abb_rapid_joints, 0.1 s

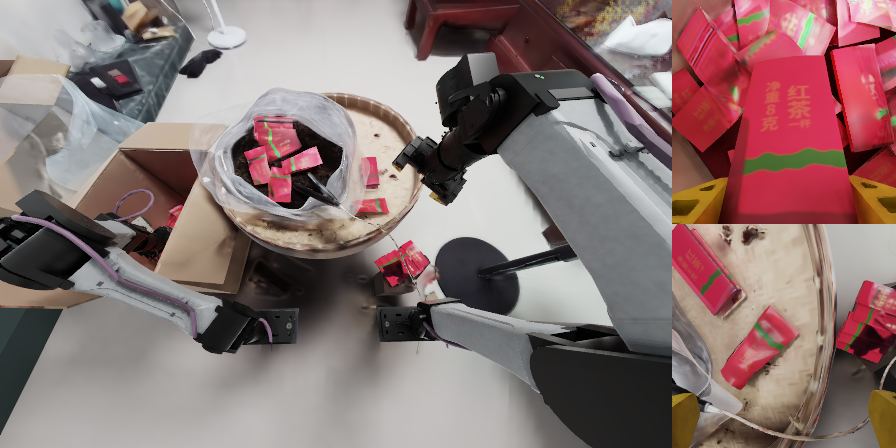R joints 6 80 79 -70 2 47, 298 -182 631, 32 0 -95, -62 -76 -20, 84. L joints 58 140 75 1 3 7, 268 618 309, 29 35 -89, 77 -64 0, 52. Camera 33 12 990, 41 -2 -91, -2 -100 1
T_ROB_R: MoveAbsJ [6.3,80.4,78.5,-69.6,2.2,46.7], vmax, fine, tool0;
T_ROB_R: g_MoveTo 83.9;
T_ROB_L: MoveAbsJ [57.8,139.5,75.5,0.8,3.3,6.9], vmax, fine, tool0;
T_ROB_L: g_MoveTo 52.4;

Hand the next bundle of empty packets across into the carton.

T_ROB_R: g_MoveTo 84.4;
T_ROB_L: MoveAbsJ [57.8,139.7,75.7,0.6,3.3,6.9], vmax, fine, tool0;
T_ROB_L: g_MoveTo 47.6;
